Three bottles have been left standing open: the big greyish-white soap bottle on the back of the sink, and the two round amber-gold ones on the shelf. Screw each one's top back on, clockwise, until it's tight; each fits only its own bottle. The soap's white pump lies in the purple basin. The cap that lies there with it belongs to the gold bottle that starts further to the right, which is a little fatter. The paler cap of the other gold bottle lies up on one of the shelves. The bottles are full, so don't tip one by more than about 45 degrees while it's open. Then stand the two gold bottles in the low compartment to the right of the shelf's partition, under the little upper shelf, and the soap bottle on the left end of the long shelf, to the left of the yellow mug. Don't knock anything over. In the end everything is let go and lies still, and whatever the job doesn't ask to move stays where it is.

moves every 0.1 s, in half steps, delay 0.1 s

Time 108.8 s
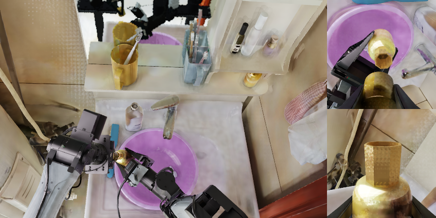C559 R483728338422499562556457571051 L479705328532590528499470595029

R499474488506500502490
R503478492
R503478492
R501482492
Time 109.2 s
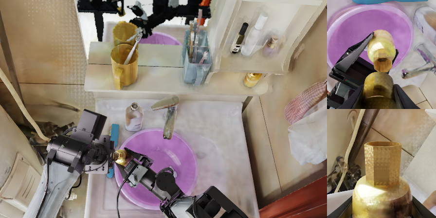C559 R483726337421497562557457570051 L479705328532590528499470595029

R501484492
R501486492
R501486492
R501486492
R501486492
R501486492
R503488492
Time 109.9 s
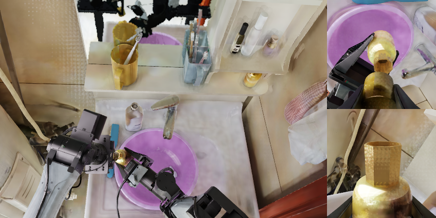C559 R483725337421497562557456570051 L479705328532590528499470595029

R502494494
R502502496
R502508496
R502508496
